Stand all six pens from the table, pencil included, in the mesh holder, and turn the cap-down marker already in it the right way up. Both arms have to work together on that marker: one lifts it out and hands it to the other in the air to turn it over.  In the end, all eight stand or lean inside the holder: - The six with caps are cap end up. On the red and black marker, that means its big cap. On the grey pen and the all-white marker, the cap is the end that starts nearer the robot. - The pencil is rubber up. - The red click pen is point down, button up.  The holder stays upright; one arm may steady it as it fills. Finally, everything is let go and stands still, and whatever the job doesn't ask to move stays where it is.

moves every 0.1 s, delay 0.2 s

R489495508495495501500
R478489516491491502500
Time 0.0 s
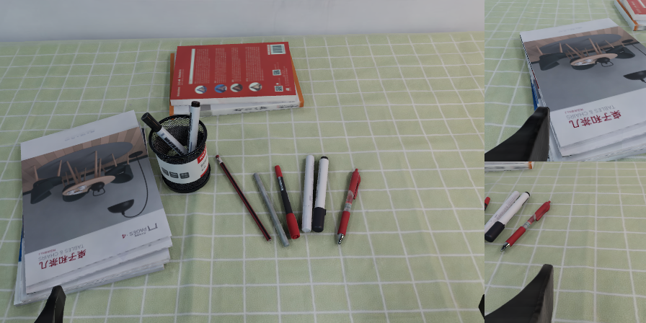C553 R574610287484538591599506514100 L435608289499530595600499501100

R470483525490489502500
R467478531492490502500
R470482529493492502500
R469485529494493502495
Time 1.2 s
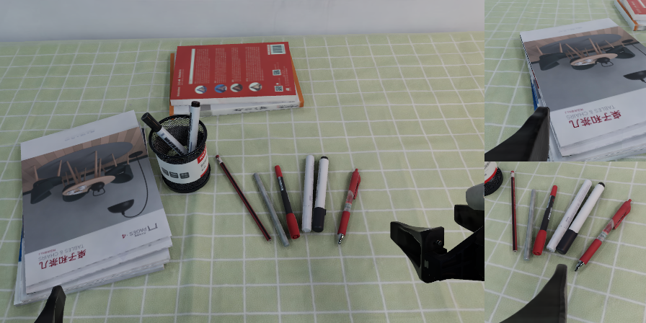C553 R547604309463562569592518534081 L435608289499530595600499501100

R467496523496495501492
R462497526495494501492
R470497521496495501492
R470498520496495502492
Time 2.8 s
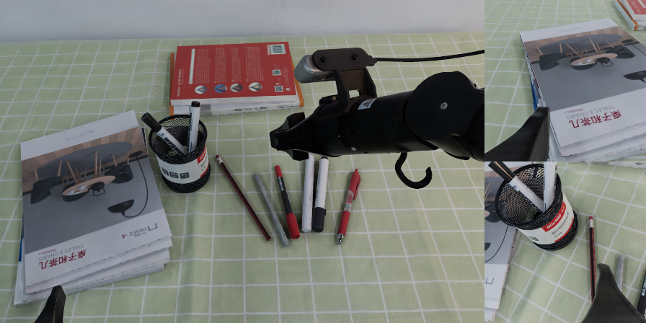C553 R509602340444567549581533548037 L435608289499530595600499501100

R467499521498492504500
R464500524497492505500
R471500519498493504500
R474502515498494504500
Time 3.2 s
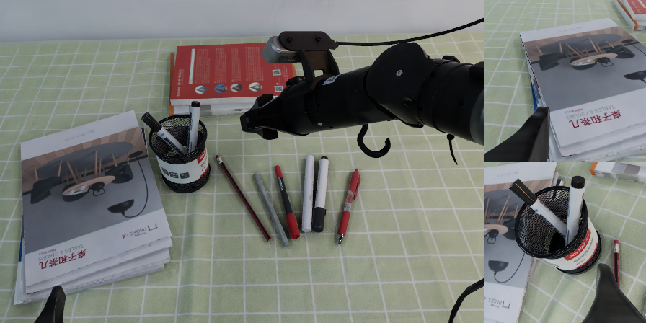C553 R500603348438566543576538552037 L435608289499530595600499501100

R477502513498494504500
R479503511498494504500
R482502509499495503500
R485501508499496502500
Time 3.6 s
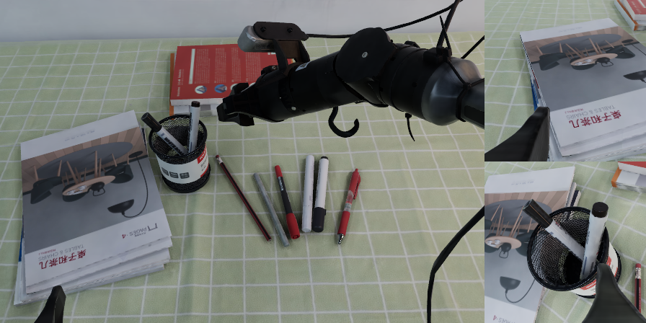C553 R492604353433564538572542555037 L435608289499530595600499501100

R487500507500497502500
R489499505500497502500
R490500504500497502500
R489500503499497502500
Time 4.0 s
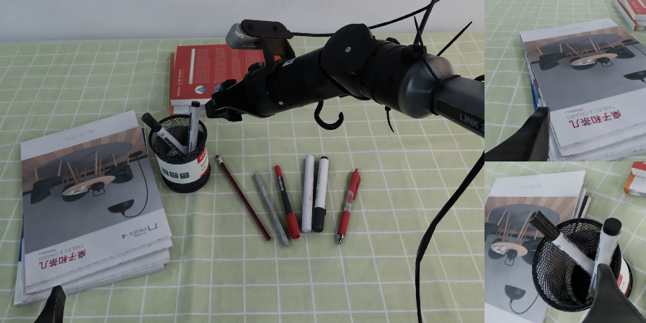C553 R489606356431564536570544556037 L435608289499530595600499501100

R489499503499497502500
R491498502500497502500
R494498501
R495497500
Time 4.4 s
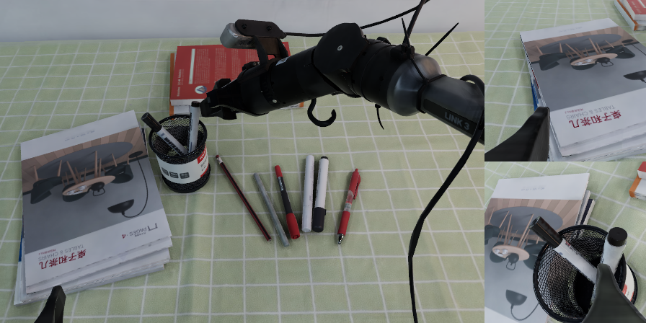C553 R487607357430563534568545557037 L435608289499530595600499501100

R496497499
R496496499
R497497499
R497497499
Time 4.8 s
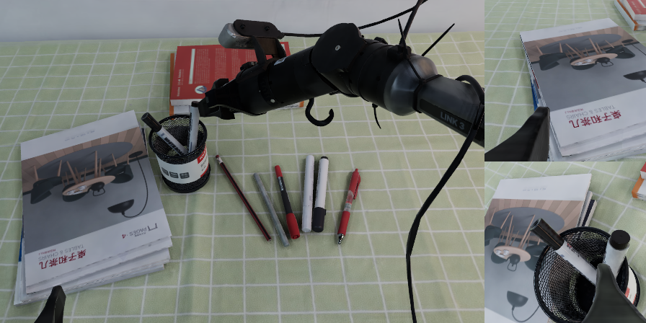C553 R486607357430563533568546558037 L435608289499530595600499501100

R497497499
R497497499
R497497499
R497497499
R497497500
R497497500
R498498499
R498499499
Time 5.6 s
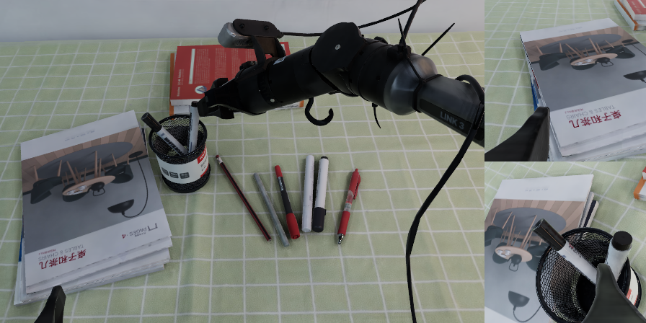C553 R486606357429562533567546558037 L435608289499530595600499501100

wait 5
R494502502499499499500
R490506505
R488509507
R488511506
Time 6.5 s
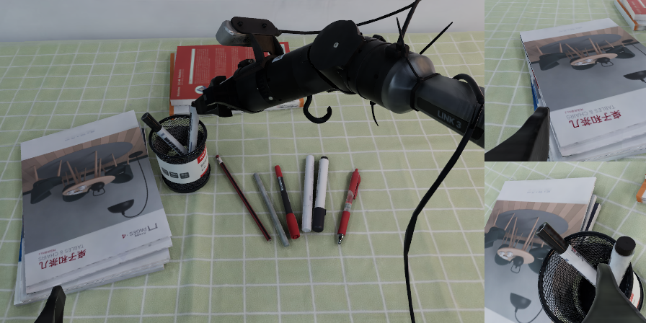C553 R484606359429562533567546559037 L435608289499530595600499501100

R488511505
R489511505
R490510505
R490510505
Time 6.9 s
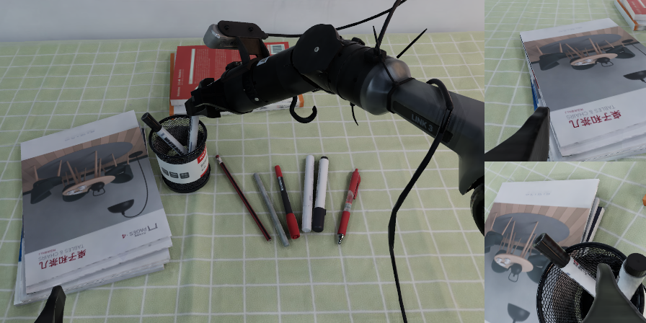C553 R480610360429563532567546558037 L435608289499530595600499501100

R494507504
R498504502
hold
hold
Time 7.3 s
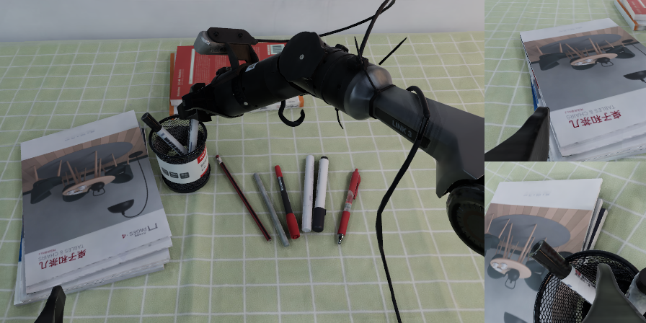C553 R477613361429563531567546558037 L435608289499530595600499501100

R501500501500500499495
R501499501500500499495
R501500501500500499492
R500500500500500499492
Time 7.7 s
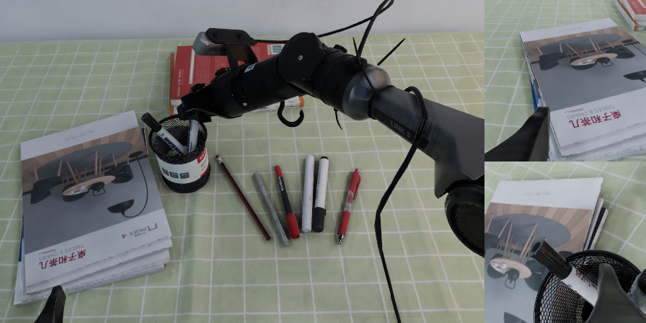C553 R477612361429563531567546559032 L435608289499530595600499501100

R500501500500501499492
R501501500500501499492
R501501501500501499492
R501501501500500500492
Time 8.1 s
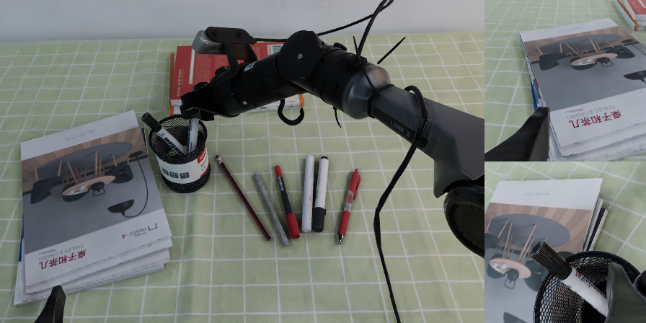C553 R477612362429563531567546558020 L435608289499530595600499501100

R501500501500500500493
R500500500501500500494
R500500500500500500495
R500501500500500500495
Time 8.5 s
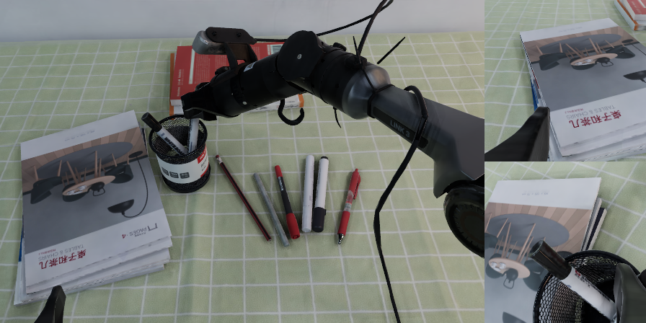C553 R477612362430564531567546558014 L435608289499530595600499501100

R501486501505500499506
R501471501509500498500
R502458502512501497500
R501448503514501497500
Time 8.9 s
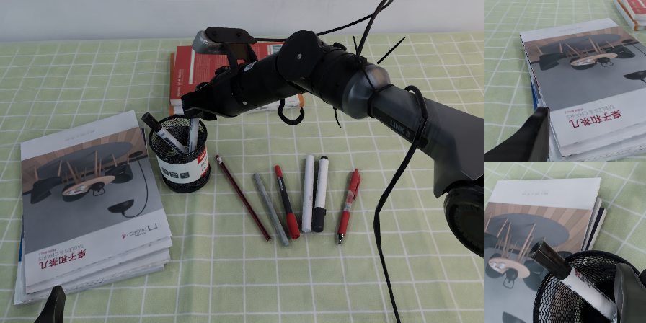C553 R478611361430564532567544560014 L435608289499530595600499501100

R501445502513502498500
R501446499512502499500
R501448496510501499500 L506490507497501492500
R501449496509501498500 L511481514495502484500
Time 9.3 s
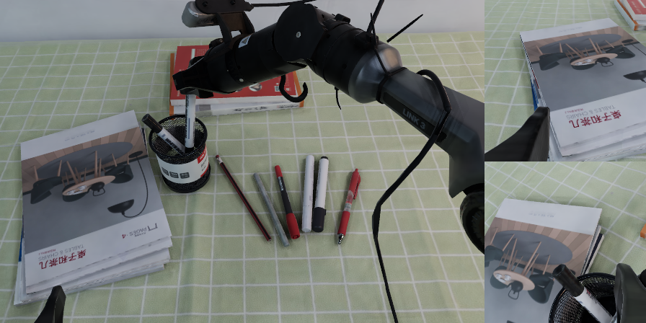C553 R478596362433561541569533565014 L435608289499530595600499501100

R502453496505504502500 L516473523493501478500
R504458496502508505500 L519469528494501475500
R506467498498513510500 L522470532493500474495
R506473500495516514500 L524472534493499474495
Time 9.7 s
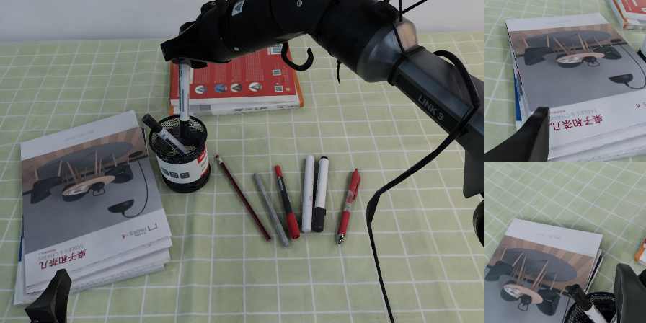C553 R477582361433558547571529565014 L439603294506539592598481501100

R505482501496513511500 L517480524495499482492
R506488503496513512500 L518481524495498483492
R507490503495514512500 L520481527494497482492
R507491503496512511500 L517483524495497485492
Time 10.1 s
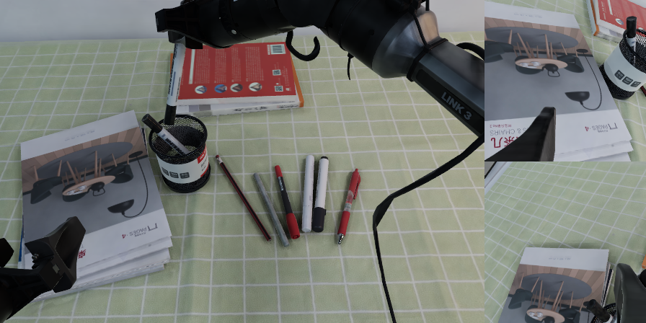C553 R478576360434553553575541552014 L445597302515544589591459505090

R508491503496512512500 L519481526496497485492
R509492503497512513500 L522480528495497484492
R508493503497511512500 L521481526496497486492
R509495503497512513500 L523479526496497485492
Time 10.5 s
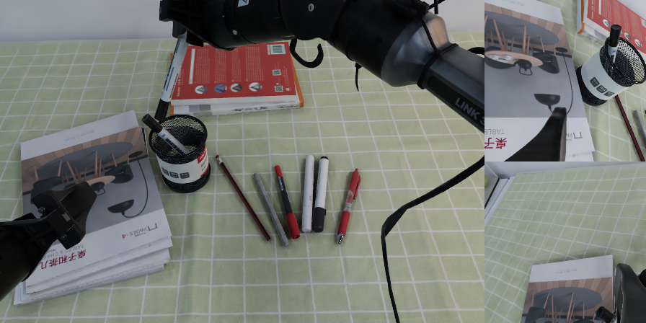C553 R480575361435550558576552540014 L450592309520547586583445511080

R510496503497512513500 L525478527495496484492
R510496502497511513500 L524480525495497485492
R510496502497511514500 L525480525495496484492
R511496502497511515500 L527480526495497484492
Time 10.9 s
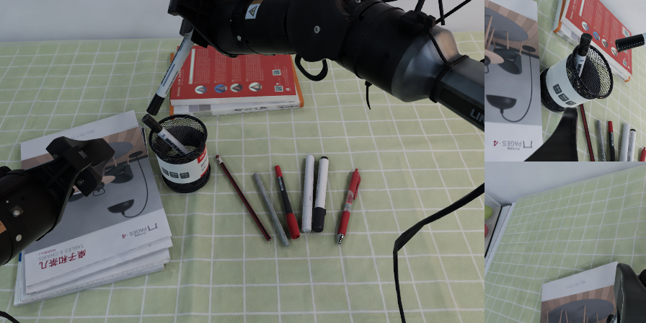C553 R483576361437544564572565526014 L458585318525548584570431519067

R511496502498511514500 L526481524495497485492
R512498502498510514500 L527480524495496485492
R513498501498510516500 L529480524494495483492
R512498500499509514500 L526482522494495484492
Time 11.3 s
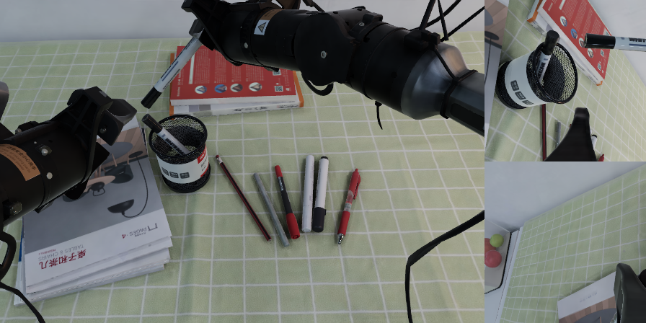C553 R486577362439539569565574515014 L465580325528549583558423525057

R513498500498509517500 L527484525494495484492
R515498500497510519500 L529485527493495483492
R513497499498508517500 L525489523494495486493
R514498498499507518500 L524494526494494485500
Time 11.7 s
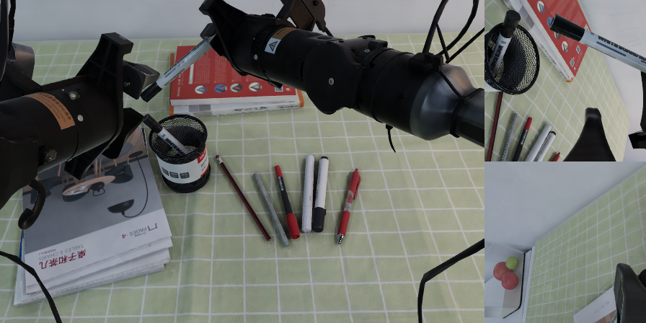C553 R490579362441532575552585505014 L474574334532548581539415535044

R516499497499507519500 L525499530493492483500
R513498497500505516500 L519501524494494487500
R516498497500505518500 L513500514497497493500
R520498497500506520500 L507498506
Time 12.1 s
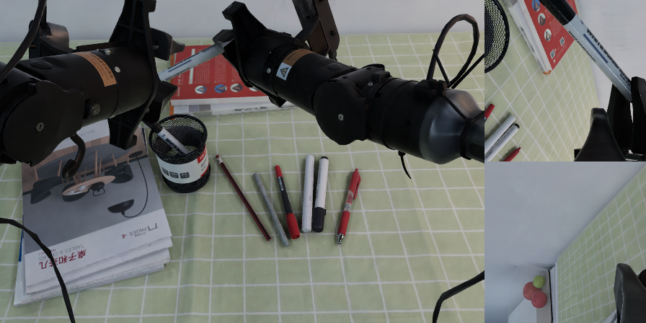C553 R493581361442524578535594497014 L481574343533550580520413545041

R525499496499506524500 L505497503
R528500495498506526500 L504497502
R528499494499504525500 L504497502
R526498494499503523500 L504498502
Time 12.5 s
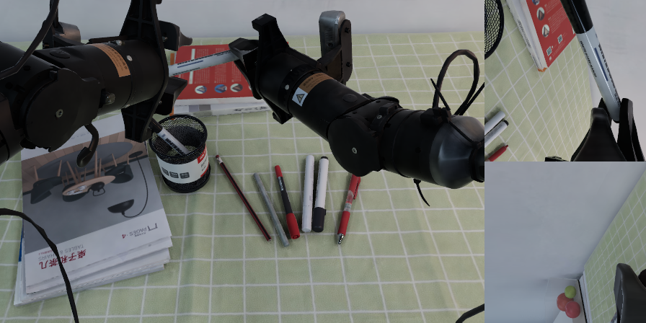C553 R499583359444514582512599492014 L481573343534550580518413546041

R521497494500502519500 L504498502
R518496495501502515500 L504498502
R515496495501501512500 L504498502
R514496496501501510500 L504498502
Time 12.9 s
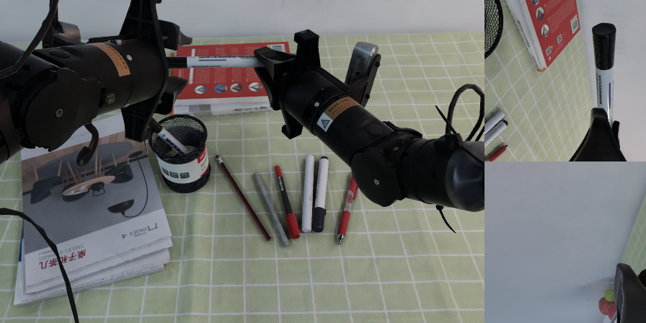C553 R505585358445504584490599489014 L481573343534550580518413546041

R513496496501501509500 L504498502
R512496496501500508500 L504498502
R512497496501500508500 L504499501
R512497496501500507500 L503500500
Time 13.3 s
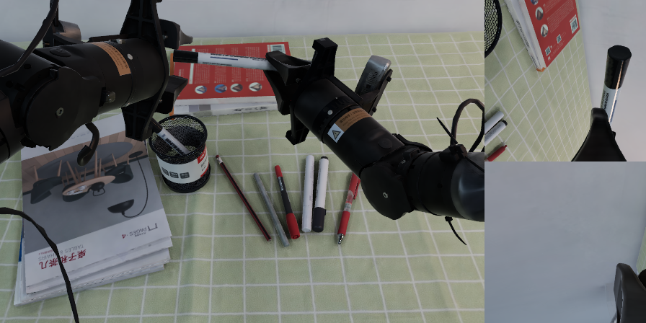C553 R508585357446499584481597488014 L482573344534549580518413546041

R509496497502500505500
R506495498502500503500
R504495498
R504496498
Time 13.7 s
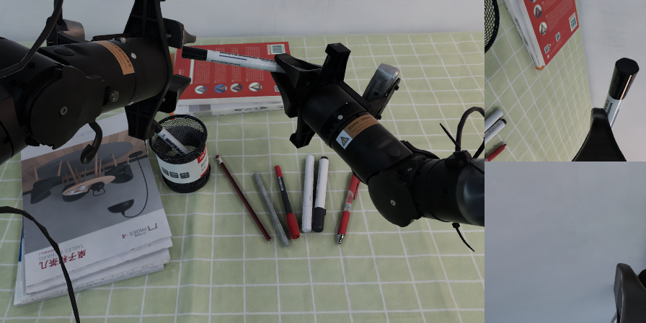C553 R510585356447497584475596488014 L483573344534549580518413546041

R504496498
R504497498
R504496498
R504496498
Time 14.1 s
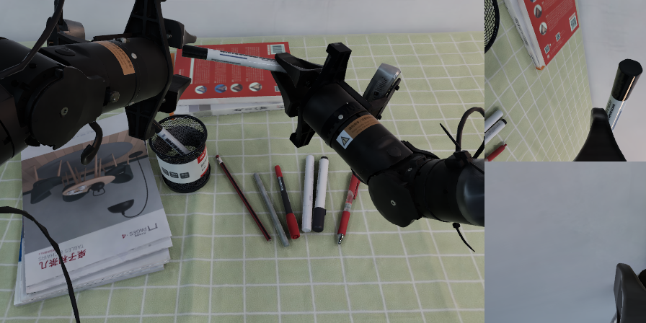C553 R511585356447497584475596488014 L483573344534549580519413546041

R504496498
R504496498
R504496498
R503497499
R501498499
R500499500
hold
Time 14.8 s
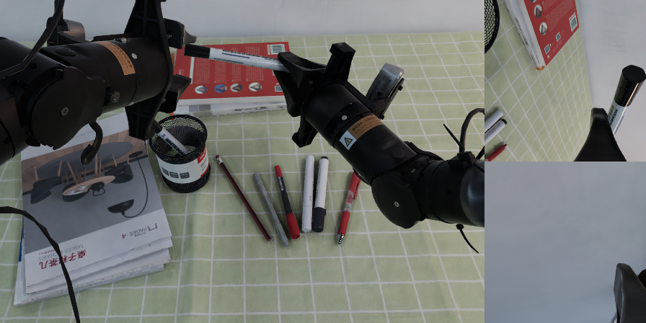C553 R511584356447495584475596489014 L483573344534549580519413546041

hold
L502502507500501500500
L503504513500502500500
L504506518500503500500
L504506519
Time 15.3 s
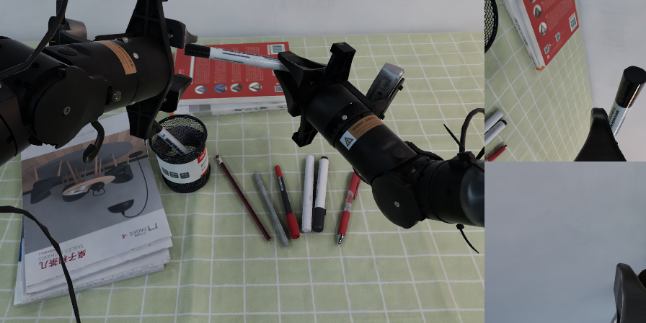C553 R511584356447495584475596490014 L484574345535549579520413545041

L501504515
L501503512
L500502511
L500502511
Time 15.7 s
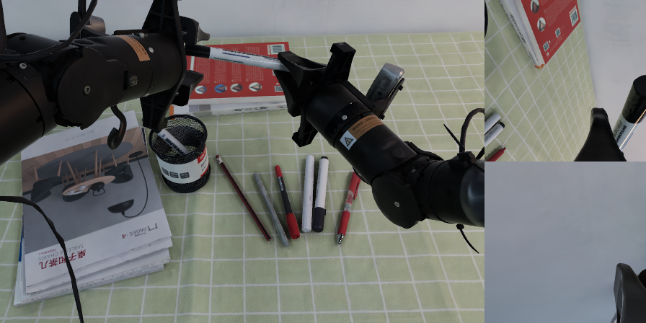C553 R511584356447495584475596490014 L486576350537550578521413545041

L499501508
L499501507
L499501508
L500502509
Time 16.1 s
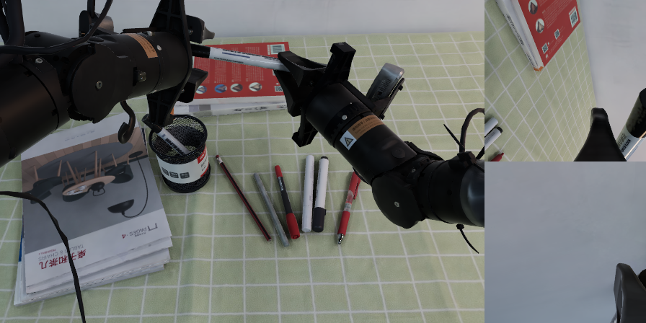C553 R511584356446495584475596490014 L487578352537550578521413545041

L500502509
L499501506
L498500504
L497498502
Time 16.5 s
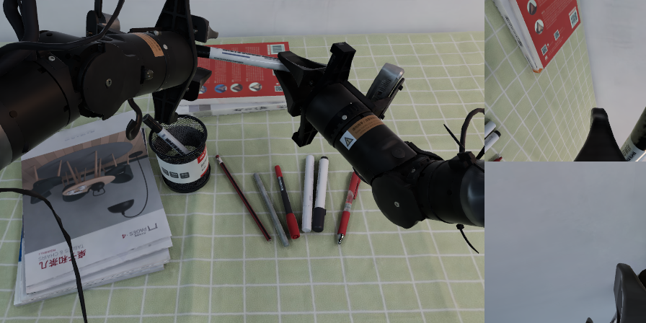C553 R511584356446495584475596490014 L488579354537550578521413545041

L497498502
L497498502500500500495
L497498502500500500495
L496498502500500500492
L496499501500499499492
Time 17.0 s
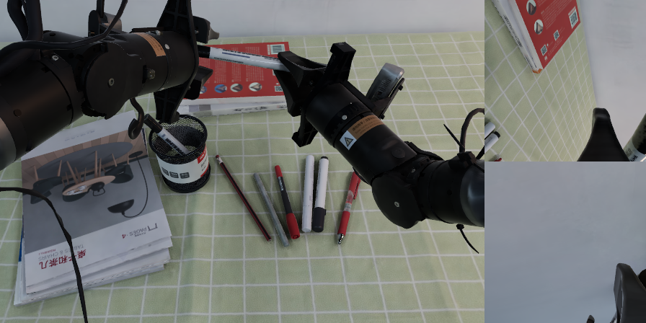C553 R511584356446495584475596490014 L488579355538550578521413545037

L496499501500499499492
L496499501500499499492
L496500501499499500492
L496500501499499500492
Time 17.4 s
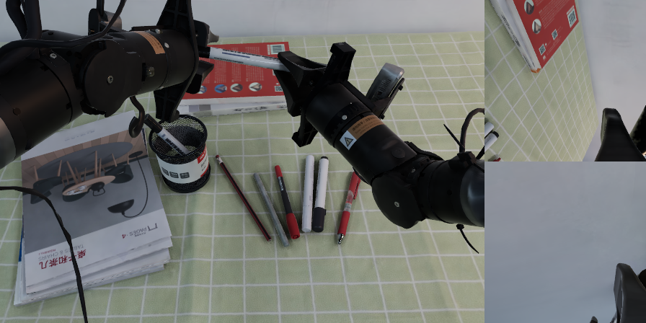C553 R511584356446495584475596490014 L488579355538549578521413545025

L496500501499499500492
L496500501499499500492
L496500501499499499493
L496500501500499499494
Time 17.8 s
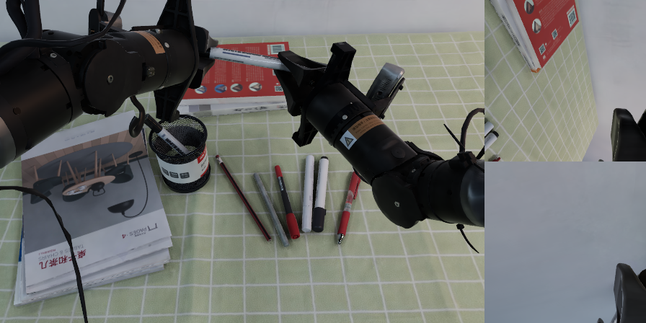C553 R511584356447495584474596490014 L488579355538550578521413545015

L496499501500499500495
L496499501500499500495
L496500501500499500506
L496500501
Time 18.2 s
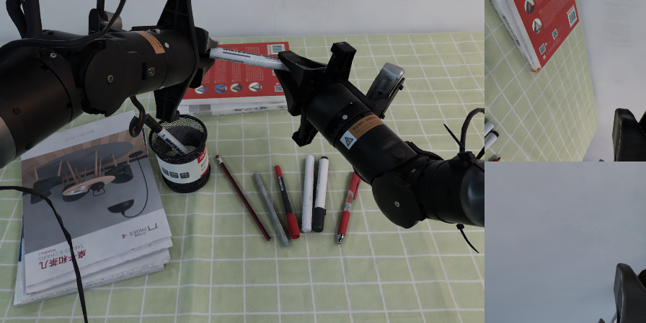C553 R511584356447495584474596490014 L488579355538550578521413545015

L496499501
L496499501
L496500501
L496499501
L496499501
L496499501
L496500501
L496499501
L496500501
L496500501
L496500501
R500500500500500500522 L496499501
R500500500500500500522 L496499501
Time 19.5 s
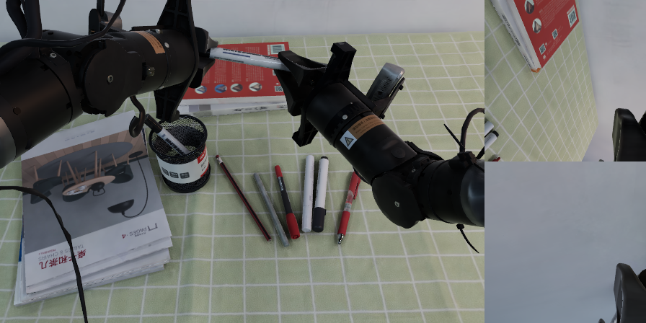C553 R511584356447495584474596490014 L488579355538550578521413545015

R500500500500500500514 L496499501
L496500501
L497500500
L497499500
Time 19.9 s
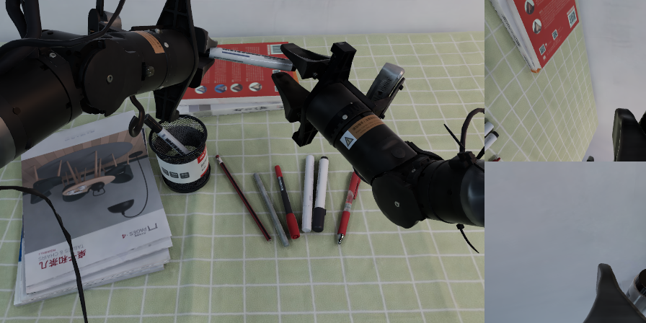C553 R511584356447495584474596490036 L488579355538550578521413545015

L497499500
R510502490 L497500500
R520504480 L497500500
R525503474500500497500 L497500500
R526500474501501496500 L497500500
R518493477504501489500 L492497502503502507500
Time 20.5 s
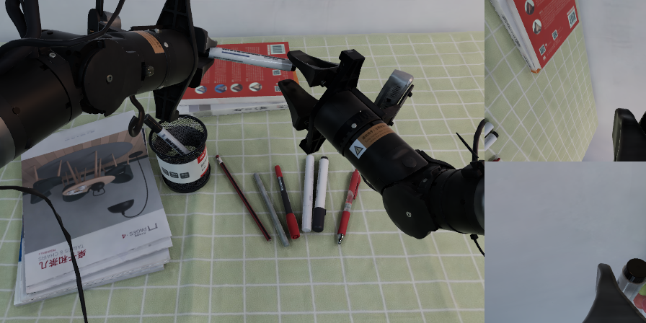C553 R516585351446496584476597489036 L488579355538550578521413545015

R512489480506500483500 L488495505506505514500
R507487484507500478500 L485492504508508519500
R504489485506500475500 L485490503509509522500
R503491487505500474500 L486489501510510522500
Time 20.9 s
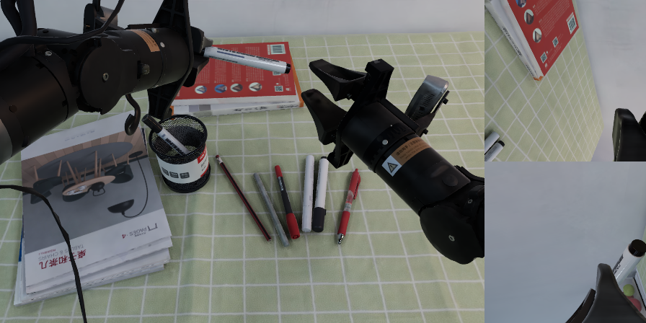C553 R520581343446499584490599495036 L485578356536550579532414540015

R503492487505499475500 L487487499510510521500
R502491488505499476500 L487484498510511522500
R502487489506499476500 L487484497510510522500
R501485490506498476500 L488484497510510521500
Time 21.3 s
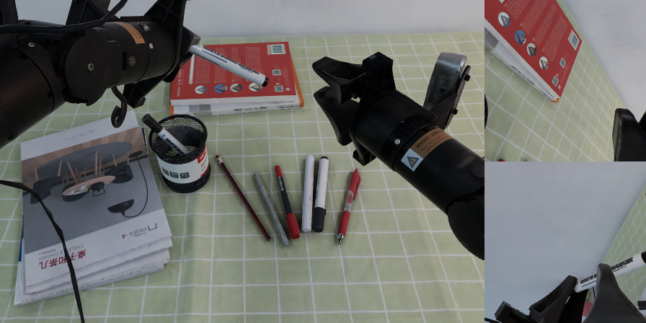C553 R521578339446510583519598501036 L481576357533550580556421526015

R502484490506498477500 L488483497510510521500
R503484490506497477500 L487484498511510522500
R503485489506496477500 L487484498511510522500
R504485489506495477500 L488483499511510521500
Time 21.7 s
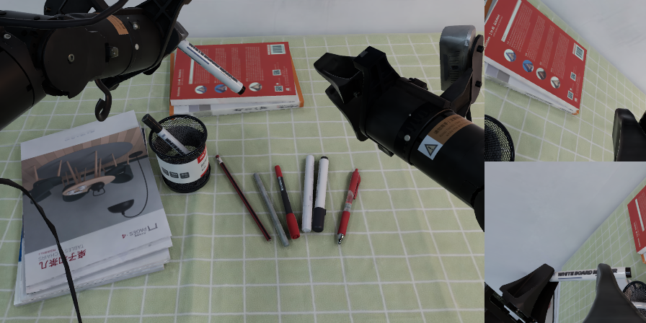C553 R522573335447518583544589509036 L478573357531549581575435510015

R504485488506494477500 L488484500510509521500
R504485488506493477500 L488484500510509521500
R505485488507493477500 L488484500510509521500
R506486488507492477500 L488483500511509522500
